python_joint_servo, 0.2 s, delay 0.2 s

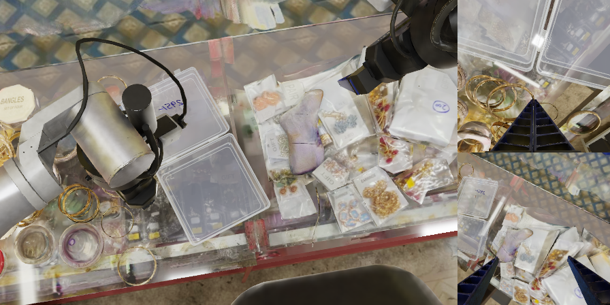R joints -70 -75 42 -98 -94 79 -79, 455 -218 201, 30 32 -90, 51 -85 -13, 103. L joints -66 52 -59 -101 74 91 84, 361 169 34, -1 1 -100, -83 -56 0, 3. Camera 134 40 966, 27 -5 -96, -16 -99 0
right.servo_j([-1.216, -1.309, 0.731, -1.717, -1.649, 1.371, -1.372])
right.gripper.move(0.103)
left.servo_j([-1.157, 0.914, -1.022, -1.757, 1.286, 1.590, 1.466])
left.gripper.move(0.003)

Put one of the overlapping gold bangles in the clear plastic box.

left.servo_j([-1.275, 0.846, -1.035, -1.801, 1.349, 1.654, 1.325])
left.gripper.move(0.000)
